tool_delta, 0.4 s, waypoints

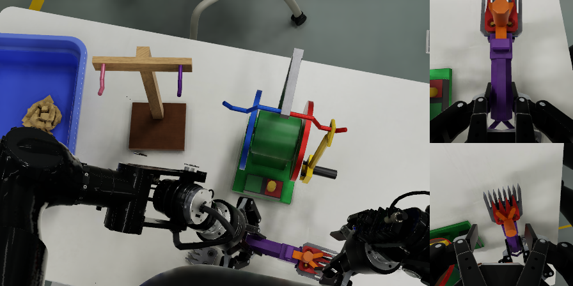R 199 903 136, -30 95 9, -49 -7 -87, 68. L 80 965 162, 51 85 -10, -29 6 -95, 29. Camera 1034, 0 93 36, 100 0 0

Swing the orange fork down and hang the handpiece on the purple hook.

R521485500502492555501 L468498456517499534471
